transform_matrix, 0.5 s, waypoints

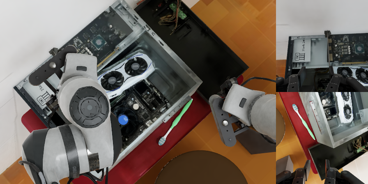R 185 -158 252, 37 -6 -93, 87 -34 36, 34. L 486 129 301, 43 -1 -90, -4 -100 -1, 52. Camera 209 137 1250, 15 -13 -98, -67 -74 0
right matrix: 0.335 0.868 0.365 0.185 0.939 -0.338 -0.060 -0.158 0.072 0.363 -0.929 0.252; gripper: 0.034
left matrix: 0.903 -0.035 0.428 0.486 -0.035 -0.999 -0.007 0.129 0.428 -0.008 -0.904 0.301; gripper: 0.052

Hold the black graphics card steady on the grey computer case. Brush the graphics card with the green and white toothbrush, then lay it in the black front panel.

right matrix: -0.080 0.868 0.489 0.186 0.997 0.069 0.040 -0.075 0.001 0.491 -0.871 0.111; gripper: 0.030
left matrix: 0.908 -0.027 0.418 0.541 -0.024 -1.000 -0.013 0.098 0.418 0.001 -0.908 0.231
